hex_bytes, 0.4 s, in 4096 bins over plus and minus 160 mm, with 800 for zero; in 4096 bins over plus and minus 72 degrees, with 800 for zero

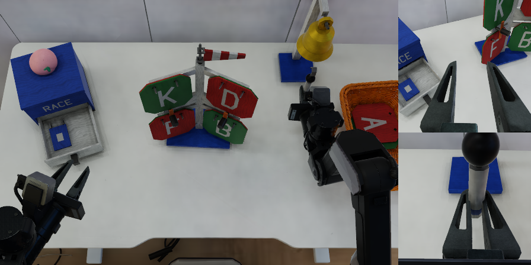R 280 955 494, -3 25 97, 100 0 3, 13. L -238 762 221, 37 26 89, 93 0 -38, 34. Camera 1035, 0 93 36, 100 0 0

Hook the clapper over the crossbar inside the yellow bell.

95B80497C7FA8597FEFFF8047FE804800800800A20
